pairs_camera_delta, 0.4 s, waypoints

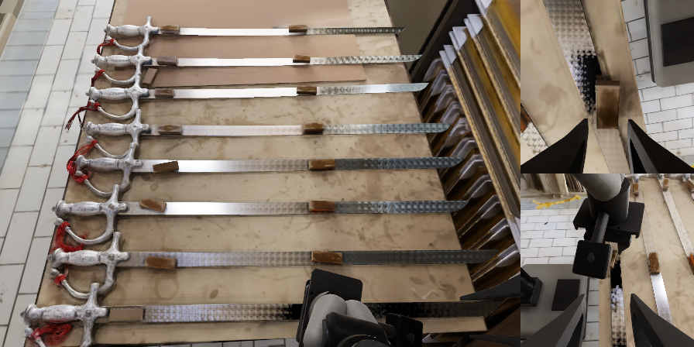R 243 161 367, -87 22 44, 0 -89 45, 36. L 86 209 483, -2 39 92, -24 89 -38, 32. Camera 552, 0 -45 -89

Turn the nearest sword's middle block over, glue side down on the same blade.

R: position x=+1 y=+0 z=+0 rotation rx=+0.0 ry=+0.1 rz=-0.1 grip=-1 | L: position x=+1 y=+3 z=+7 rotation rx=-0.1 ry=+0.0 rz=-0.2 grip=-13
